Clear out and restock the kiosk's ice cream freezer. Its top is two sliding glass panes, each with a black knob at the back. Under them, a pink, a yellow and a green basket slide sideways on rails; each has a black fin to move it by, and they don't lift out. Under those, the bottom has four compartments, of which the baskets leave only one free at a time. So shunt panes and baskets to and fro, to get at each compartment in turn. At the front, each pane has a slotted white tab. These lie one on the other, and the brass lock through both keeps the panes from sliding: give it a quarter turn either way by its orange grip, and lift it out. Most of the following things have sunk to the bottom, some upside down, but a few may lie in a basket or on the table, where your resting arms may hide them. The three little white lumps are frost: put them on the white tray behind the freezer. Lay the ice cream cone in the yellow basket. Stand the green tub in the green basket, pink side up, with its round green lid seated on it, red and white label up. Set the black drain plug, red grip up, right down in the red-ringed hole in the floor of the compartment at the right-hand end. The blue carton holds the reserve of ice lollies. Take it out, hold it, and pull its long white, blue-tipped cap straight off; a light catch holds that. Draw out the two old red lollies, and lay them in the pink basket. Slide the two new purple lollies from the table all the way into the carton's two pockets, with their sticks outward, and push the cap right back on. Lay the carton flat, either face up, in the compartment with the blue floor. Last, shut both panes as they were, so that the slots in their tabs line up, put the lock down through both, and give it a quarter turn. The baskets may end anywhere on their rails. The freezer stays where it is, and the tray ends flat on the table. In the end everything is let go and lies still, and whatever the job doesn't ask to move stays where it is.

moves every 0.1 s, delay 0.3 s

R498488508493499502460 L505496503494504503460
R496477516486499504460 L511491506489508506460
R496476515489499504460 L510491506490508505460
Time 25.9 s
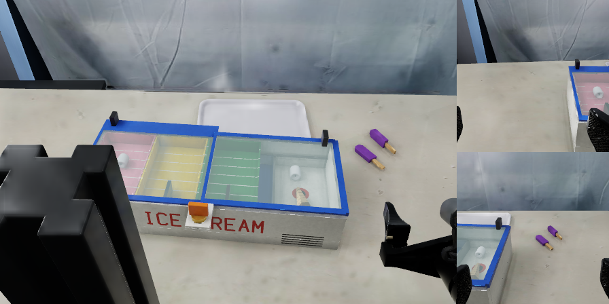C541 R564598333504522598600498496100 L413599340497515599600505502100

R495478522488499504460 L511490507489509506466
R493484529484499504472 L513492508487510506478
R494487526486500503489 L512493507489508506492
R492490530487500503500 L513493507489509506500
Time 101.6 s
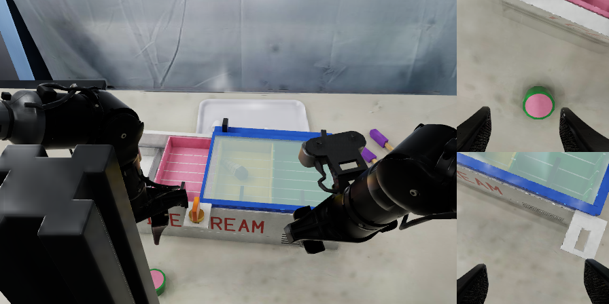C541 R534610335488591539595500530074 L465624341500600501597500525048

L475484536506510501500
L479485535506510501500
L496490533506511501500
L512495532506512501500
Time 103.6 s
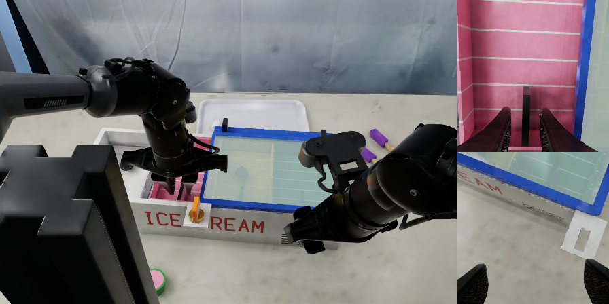C541 R534610335488591539595500530074 L480627368505599515600496494023

L462495507
L459495507
L463495507
L463495507
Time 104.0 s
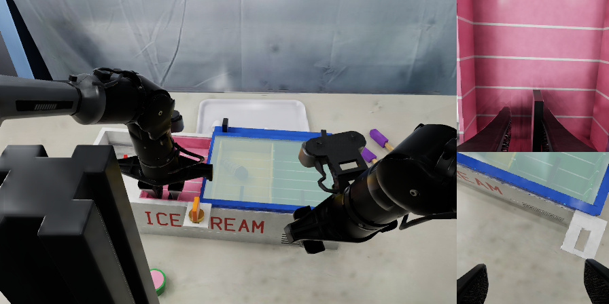C541 R534610335488591539595500530074 L473630369503599515600497494023

L464494507
L465494506
L475494505
L480494505
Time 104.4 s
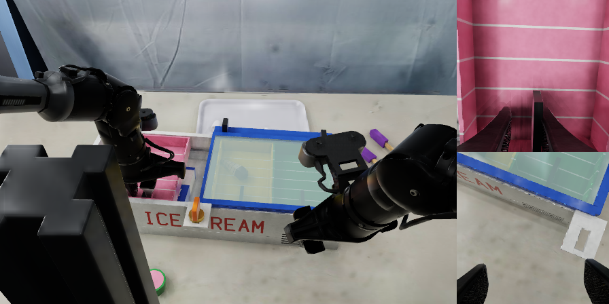C541 R534610335488591539595500530074 L461630370503599515600498494023

L481494505
L481494505
L482494505
L485494505503501500500
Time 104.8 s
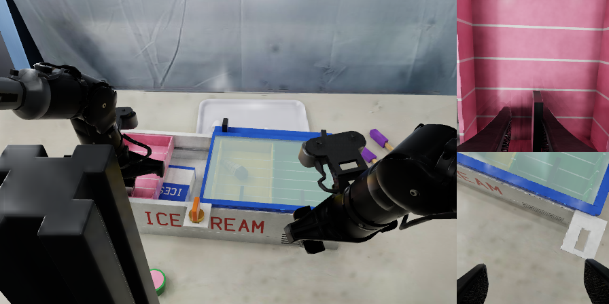C541 R534610335488591539595500530074 L454630371503599514600498493023

L487494504503501500500
L487494504503500500500
L487494504
L488494504
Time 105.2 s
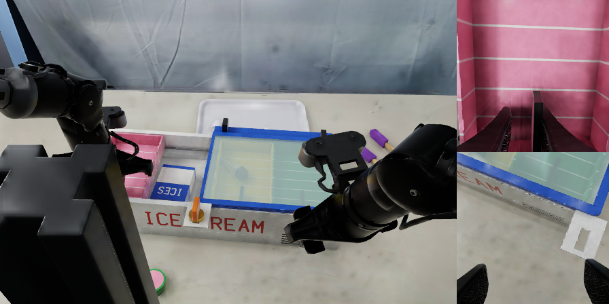C541 R534610335488591539595500530074 L449630371503599514600498493023

L491494504
L493494504
L495494504
L496494503
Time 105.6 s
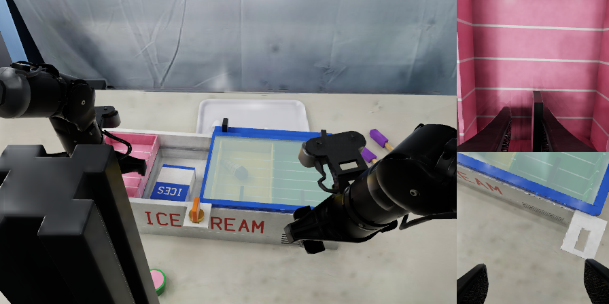C541 R534610335488591539595500530074 L447630372503599514600498493023

L496494503
L496494503
L497495503
L497497502
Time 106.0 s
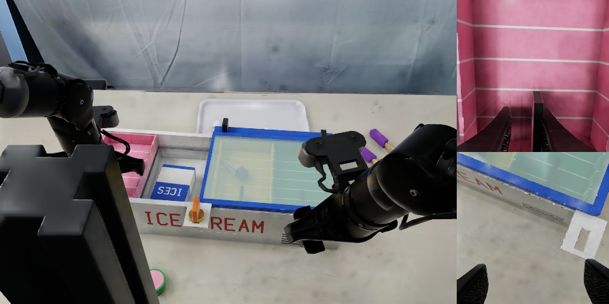C541 R534610335488591539595500530074 L446630372503599515600498493023

L498498501
L498498501
L498498501
L498499501
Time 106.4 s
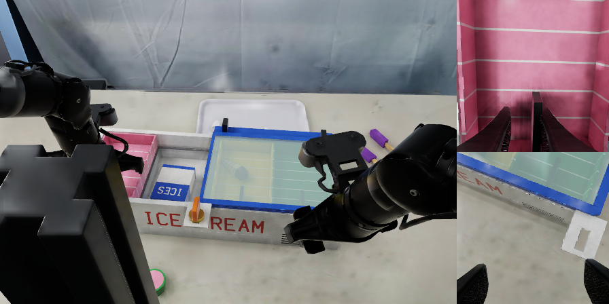C541 R534610335488591539595500530074 L446629372504599516600497493023

L498499501
L501484503502501501500
L504470504503501501500
L507461505504501501500
L505467513510503502540
L504478519515505502540
L504483524520507502540
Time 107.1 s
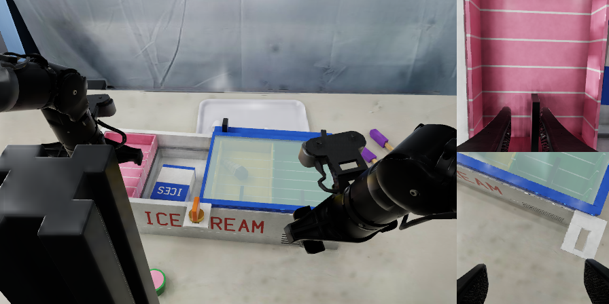C541 R534610335488591539595500530074 L446624374505598520600497493023

L506484527522509501532
L508483525522510501519
L510482524522511500507
L513480520522512500500
